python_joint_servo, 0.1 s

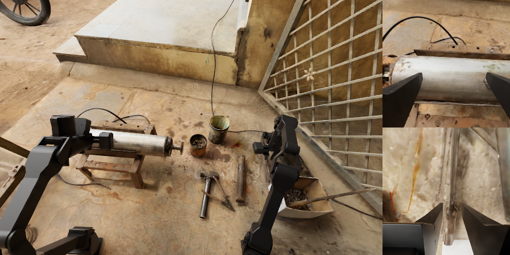R joints -21 136 119 -82 3 -17, 391 -470 40, -17 1 -99, -6 -100 0, 25. L joints -1 69 73 -45 0 0, 346 302 272, 75 -2 -66, -3 -100 0, 86. Camera -68 -68 863, 62 0 -78, 1 -100 1
right.servo_j([-0.366, 2.381, 2.079, -1.435, 0.052, -0.298])
right.gripper.move(0.025)
left.servo_j([-0.022, 1.205, 1.270, -0.782, 0.007, 0.004])
left.gripper.move(0.086)

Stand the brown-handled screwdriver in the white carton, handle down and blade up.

right.servo_j([-0.368, 2.395, 2.051, -1.406, 0.053, -0.299])
